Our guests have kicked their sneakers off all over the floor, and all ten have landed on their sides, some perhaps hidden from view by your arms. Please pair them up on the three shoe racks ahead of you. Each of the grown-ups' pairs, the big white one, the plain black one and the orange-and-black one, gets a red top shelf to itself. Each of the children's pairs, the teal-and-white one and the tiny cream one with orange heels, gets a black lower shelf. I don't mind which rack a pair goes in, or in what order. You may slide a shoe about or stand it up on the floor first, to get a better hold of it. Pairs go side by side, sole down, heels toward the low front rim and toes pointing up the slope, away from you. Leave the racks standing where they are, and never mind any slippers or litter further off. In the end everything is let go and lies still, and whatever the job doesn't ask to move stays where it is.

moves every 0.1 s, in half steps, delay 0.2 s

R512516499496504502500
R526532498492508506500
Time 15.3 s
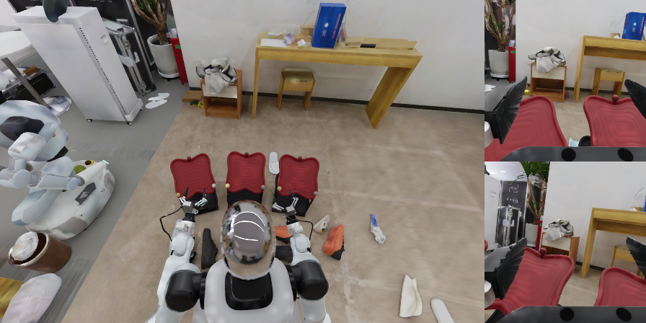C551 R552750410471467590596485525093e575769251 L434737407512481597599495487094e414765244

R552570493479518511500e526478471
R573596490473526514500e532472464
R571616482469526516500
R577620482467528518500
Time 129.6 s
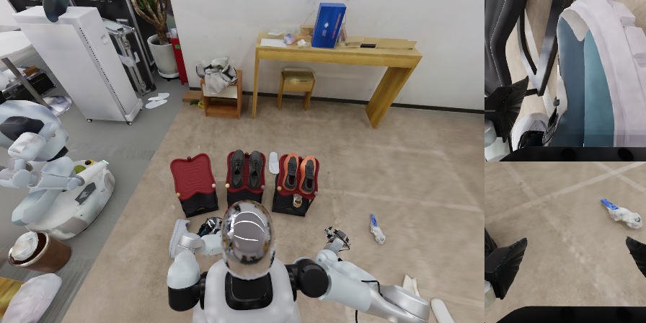C551 R648805370558547567575500434093e636708261 L434874412451555567540583461092e428761330

Le504494508
hold
hold
hold
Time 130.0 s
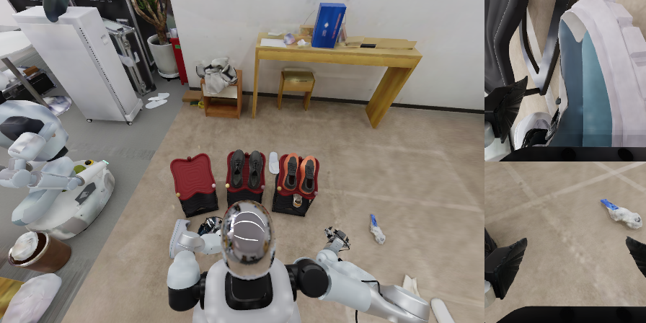C551 R648805370558547567575500434093e636708261 L433873413450555567540583461093e427759332

L506496492
L513494485
L522488467
L529482456
L537478448
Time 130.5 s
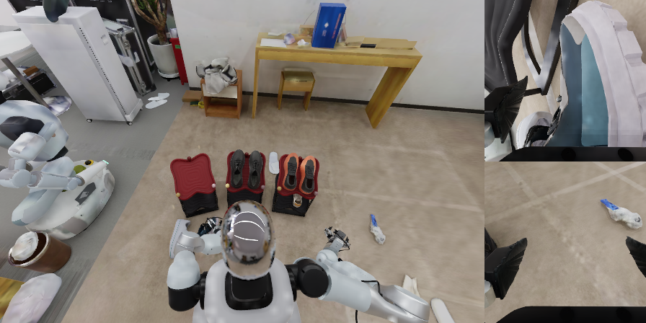C551 R648805370558547567575500434093e636708261 L435872411450554568539584462093e426759331

L539474446
L535450448497498486500e447470509
L531432448493498476500e423448516
L513420447491498455500
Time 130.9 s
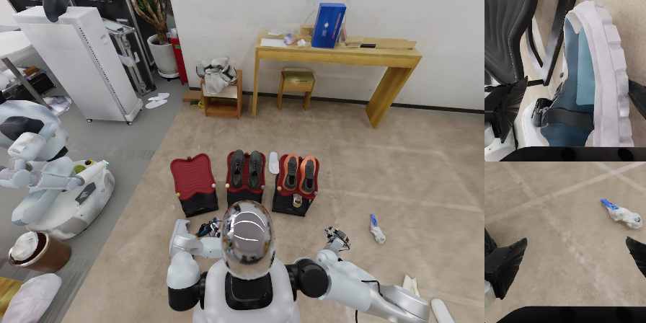C551 R648805370558547567575500434093e636708261 L441866401450555567541583462093e419757329

L502430432486496435500
L469464414487498419500
L455492407493502409500
L430516390497508416500
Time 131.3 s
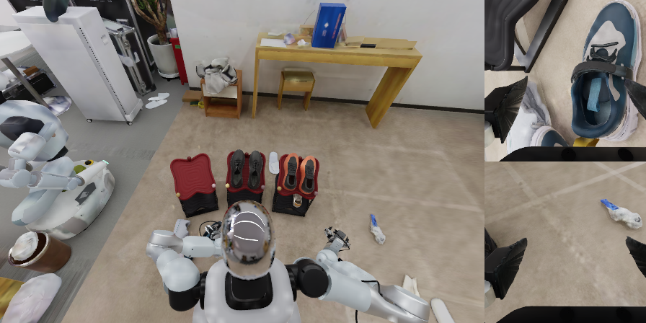C551 R648805370558547567575500434093e636708261 L442854390473574562569559458093e395742325

L428522392502512422500
L437526412501510446500
L439524438502506470500
L475512475503502484500
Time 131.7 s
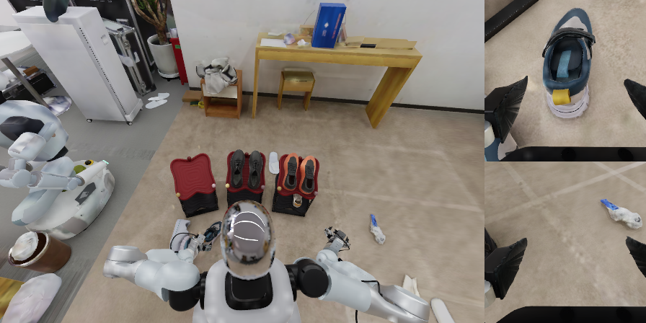C551 R648805370558547567575500434093e636708261 L433855372525574562588509453093e371723303

L481512485e497504484
L498504496e499502490
hold
L498502496
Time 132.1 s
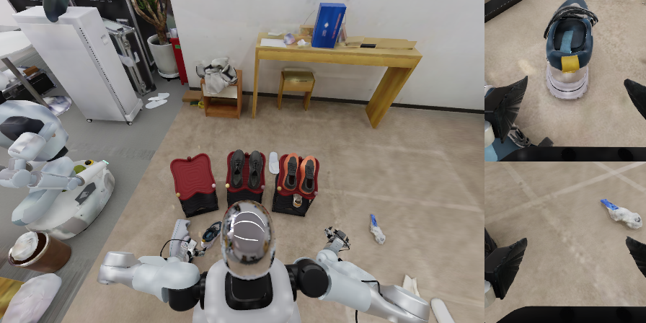C551 R648805370558547567575500434093e636708261 L428857367534570563587501451093e369722298

L498502496
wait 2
L502514506
L505528516498502500500
L512540529
L512546537
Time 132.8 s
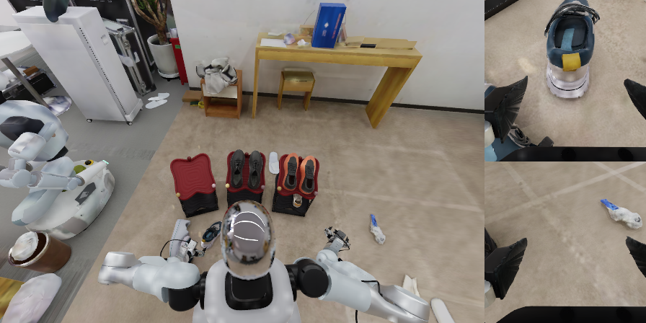C551 R648805370558547567575500434093e636708261 L428859367534571562587501451093e370724298

L512540533
L510532527
L509528525
L513528525
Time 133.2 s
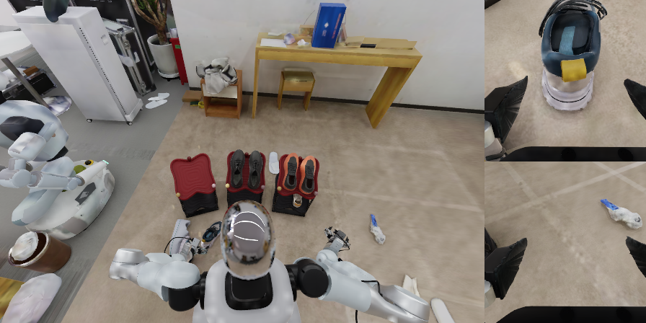C551 R648805370558547567575500434093e636708261 L431867373535571561587500451093e375731303

L513528525
L512526527
L513528525
L513528525
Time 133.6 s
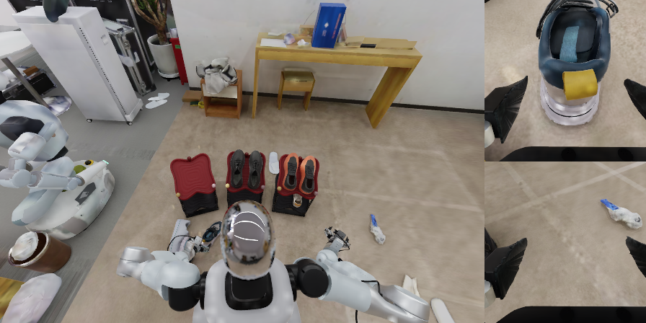C551 R648805370558547567575500434093e636708261 L433873378534571561587500451093e379736307

L511522519
L507516516
L504508508500502500460e506512494
L502504502500502500460e500506492
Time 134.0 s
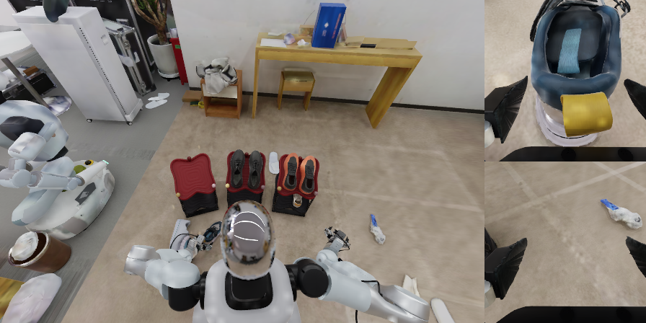C551 R648805370558547567575500434093e636708261 L436877382535571562587501451093e383741309

L498500502500500500460
L500500500500500500460
L500500500500500500460
L500498500500500500460
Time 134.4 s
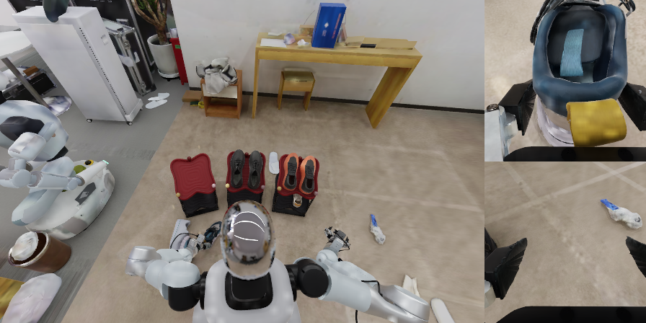C551 R648805370558547567575500434093e636708261 L436878383535571561587501450072e383742309

L500478500
L500458500
L504422506
L510398507
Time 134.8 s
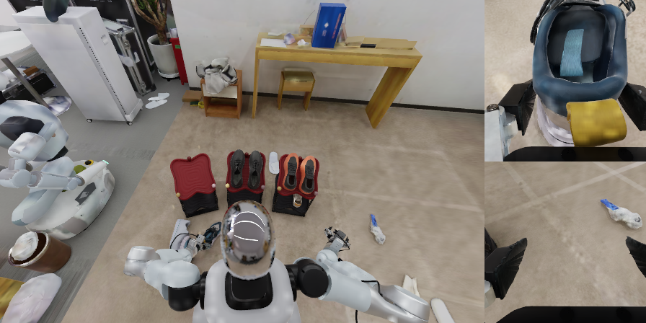C551 R648805370558547567575500434093e636708261 L435876382535572561587501450072e381739308

L512408507
L514430507
L512462503e487484481
L506482506e495496488
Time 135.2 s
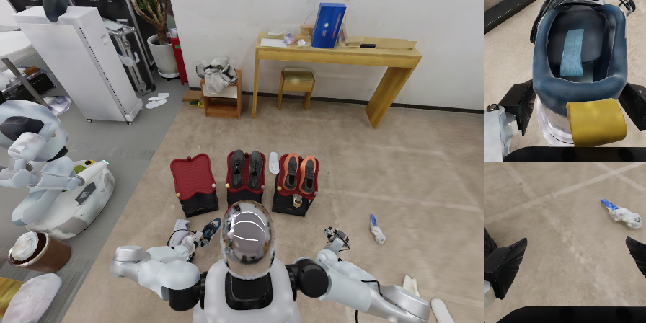C551 R648805370558547567575500434093e636708261 L435860382534572561587501450072e374729305

L506494504
L504496502
L504496502
L504498502
